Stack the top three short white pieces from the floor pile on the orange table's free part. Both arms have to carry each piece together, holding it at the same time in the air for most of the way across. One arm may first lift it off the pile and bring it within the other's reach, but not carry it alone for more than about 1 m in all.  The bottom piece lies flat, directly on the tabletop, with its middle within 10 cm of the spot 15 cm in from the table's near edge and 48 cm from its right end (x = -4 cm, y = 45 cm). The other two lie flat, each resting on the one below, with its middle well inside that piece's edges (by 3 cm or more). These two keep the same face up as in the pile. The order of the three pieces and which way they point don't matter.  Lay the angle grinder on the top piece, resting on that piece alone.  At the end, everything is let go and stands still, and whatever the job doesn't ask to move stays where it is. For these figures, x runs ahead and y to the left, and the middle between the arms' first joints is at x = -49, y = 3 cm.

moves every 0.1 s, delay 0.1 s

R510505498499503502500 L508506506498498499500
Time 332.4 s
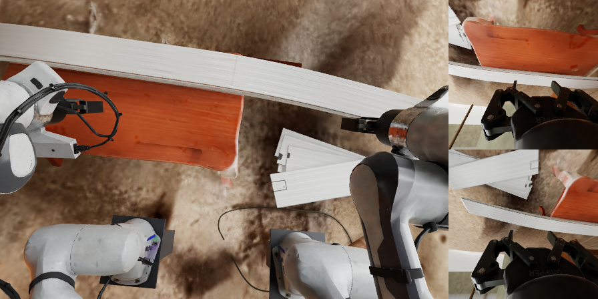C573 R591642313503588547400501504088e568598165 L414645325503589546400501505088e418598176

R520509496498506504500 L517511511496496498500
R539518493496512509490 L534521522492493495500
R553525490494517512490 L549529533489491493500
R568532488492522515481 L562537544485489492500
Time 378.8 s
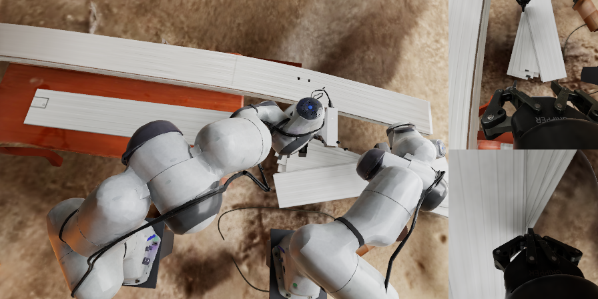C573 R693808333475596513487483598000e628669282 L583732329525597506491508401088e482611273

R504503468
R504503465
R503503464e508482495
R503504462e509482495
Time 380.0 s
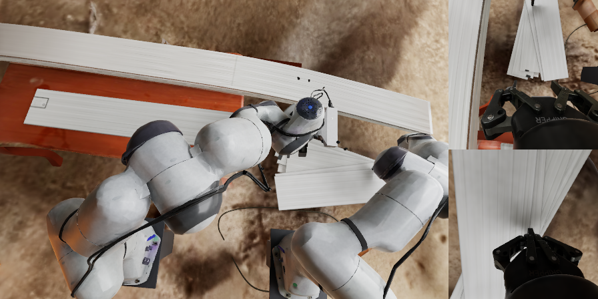C573 R697804316475596514487482598000e634658278 L583732329525597506491508401088e482611273

R489479461507499502500
R478478452516500505500
R469480444524502507500
R463482436528503509515
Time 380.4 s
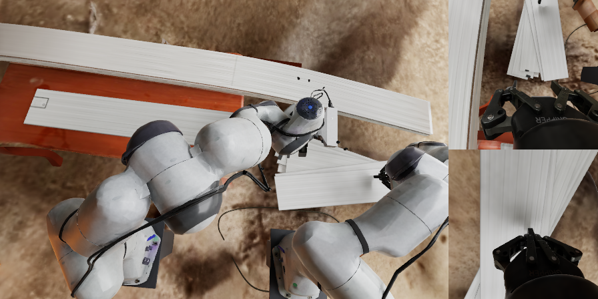C573 R694801305471594521486475596000e638651273 L583733329525597506491508401088e482611273

R461483432530503510515
R463484436531503511530e534480422
R466485442531504510520e529494423
R477493452526509500530
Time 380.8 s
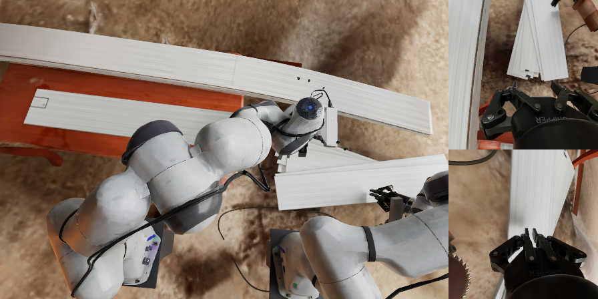C573 R683797285461579547492447584020e648643253 L583733329524597506491508401088e482611273

R486502460521515491520
R492509469515517485515
R494513475510517484505
R496512481506514487500
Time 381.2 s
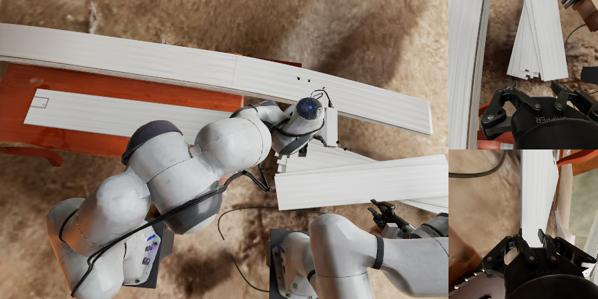C573 R680797272473567569498428569045e653643233 L583733329525597506491508401088e482611273

R497510485503510490500
R498509490500507494500
R498509494498504496500
R497509496497503497500
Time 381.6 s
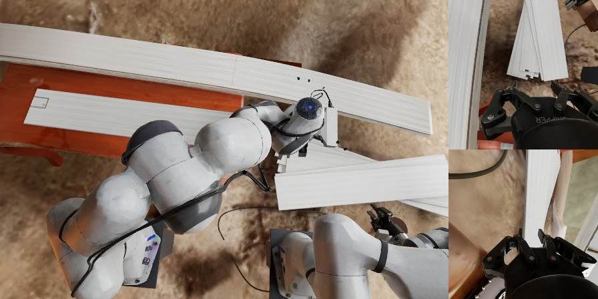C573 R680797268485564576498423564045e653643226 L583733329525597506491508401088e482611273

R496509496497502498500
R496509495497502498500
R496510494496502498500
R496510494496502498500
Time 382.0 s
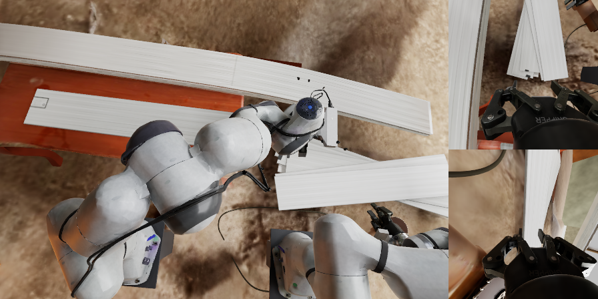C573 R680797269486564576498423564045e653643225 L583732329525597506491508401088e481610273

R496510494496502498500
R496509494497502498500
R496509494497502498500
R495508495497502499500
R496508495497502499500
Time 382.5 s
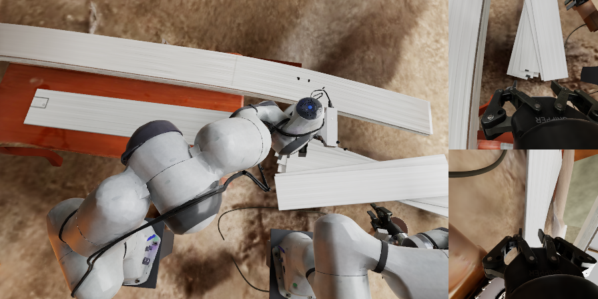C573 R680798269487564575498424565045e653643225 L583732329525597506491508401088e481610273

R496507495498501499500
R496507496
R496507496
R496507496
R496507496
R496507496
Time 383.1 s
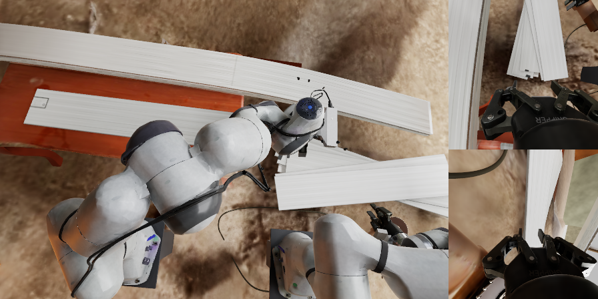C573 R680798269487564575498424565045e653643225 L583732329525597506491508401088e481610273

R497506496
R497505497
R499503498
R500502498
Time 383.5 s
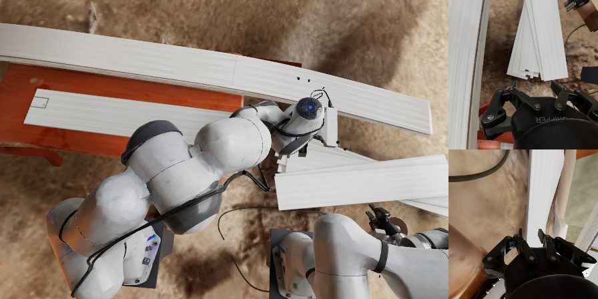C573 R679799268488565575498424565045e653644226 L583732329525597506491508401088e481610273

R501501498
R501501498
R501501498
R500500504494500499505
R500498510490499499505
R498495517486497499509
R496489522485496499505
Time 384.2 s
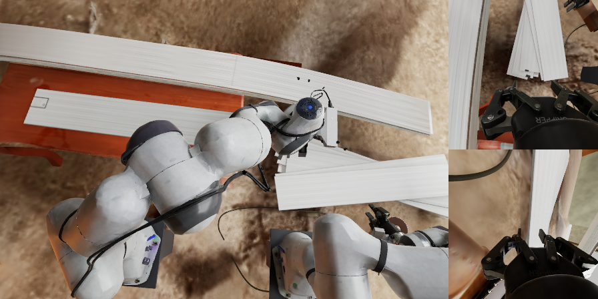C573 R680801268489569571497428570050e653643228 L583732329525597506491508401088e481610273

R496491522489498500500
R496495519493500501500
R495505517497501501500
R495515516
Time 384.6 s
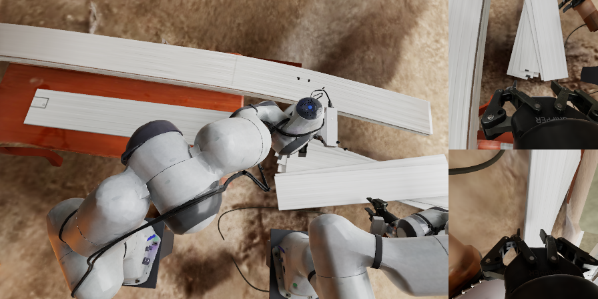C573 R679801275487577562493437577054e652640238 L583732329525597506491508401088e481610273

R495521517501502502500
R497526520
R501523517
R504518514
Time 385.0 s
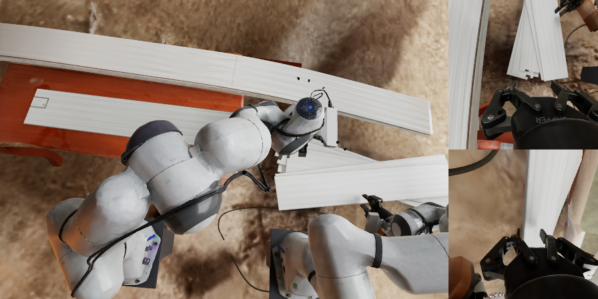C573 R676805279486577562494437577054e652643240 L583732329525597506491508401088e481610273

R506511510
R507506507
R508503505
R507501505
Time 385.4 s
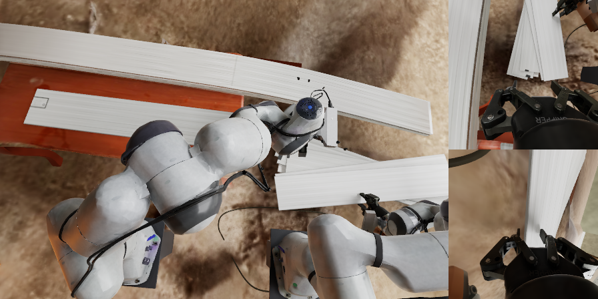C573 R676808280486577562494437577054e652647241 L583732329525597506491508401088e481610273

R506502505
R505502505
R505502505
R505502505
R505502505
R505502504
R503502503
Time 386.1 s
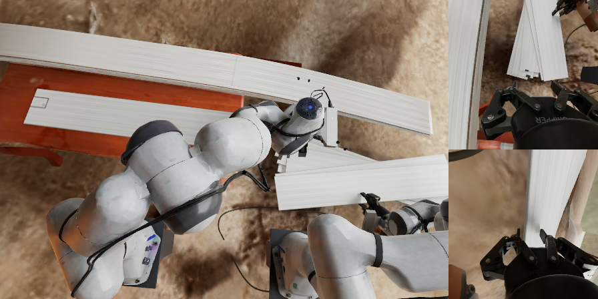C573 R677808281487577562494437577054e652647241 L583732329525597506491508401088e481610273

R502501501
hold
hold
hold
R501500500500501500460
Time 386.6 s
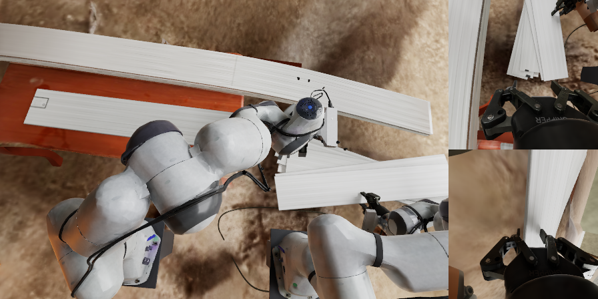C573 R677809282487577562494437577054e652648241 L583732329525597506491508401088e481610273

R501500500500501500460
R501499500500501500460
R500498498500501500460
R500499498500501500460
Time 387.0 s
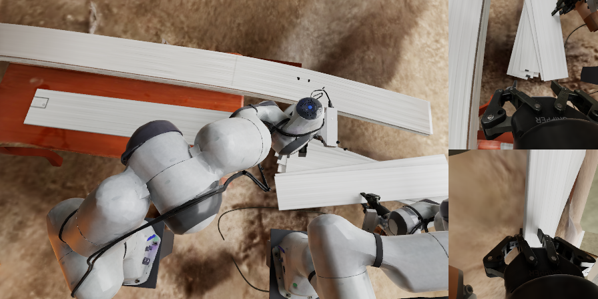C573 R677808282487577562494436577042e652647241 L583732329525597506491508401088e481610273

R500499498500501500460
R500499498
R500499498
R500499498
R500499498
R500498495 L501500500
R500497492 L502500499500501500500
R501491491 L502500499
R501486490 L503501498
R501475492 L503501498500502500500
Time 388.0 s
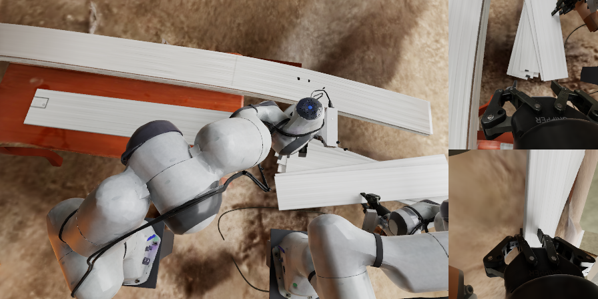C573 R677808282487577563495436577041e652647241 L583732329525597506491508401088e481610273

R501464493 L504501499
R501451498499500500460 L504501499500503500500
R501441503499500500463 L504501499500503500500
R499436512499500500467 L504501500500503500500
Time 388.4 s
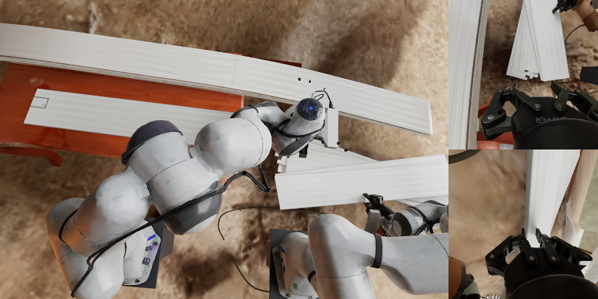C573 R678802281488576563495436577031e651641240 L583732328525597505490508401088e482610272

R496435519499499500472 L505501500500503500500
R493439527498499501476 L505501500500503500500
R490444532498499501481 L505501500500503500500
R486447533491501500484 L506501501500503500500
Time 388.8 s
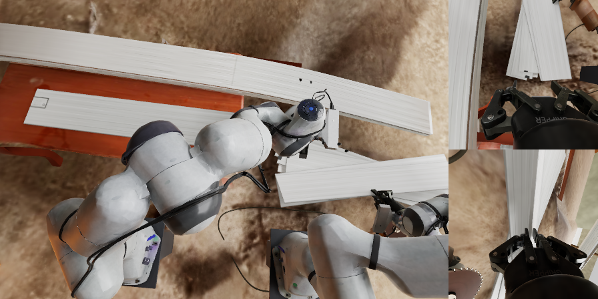C573 R680786287489576564496435576014e647628242 L584732328525597505488508401088e482610272

R483450531484504499487 L506501501500503500500
R481449528478506499490 L506502501500503500500
R478446525476507499491 L506502501500503501500
R479439527477507499491 L505502501
